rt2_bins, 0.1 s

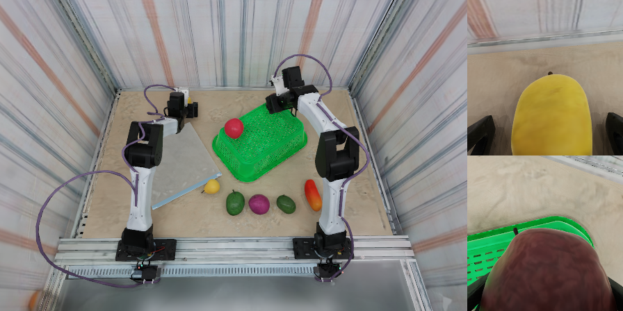R 541 -171 138, 55 22 -81, 37 -93 0, 69. L 643 222 19, 85 -3 -52, -5 -100 -3, 86. Camera -165 3 956, 49 0 -87, -1 -100 0

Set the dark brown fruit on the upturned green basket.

0 128 128 128 127 128 127 14 128 128 128 128 128 129 38
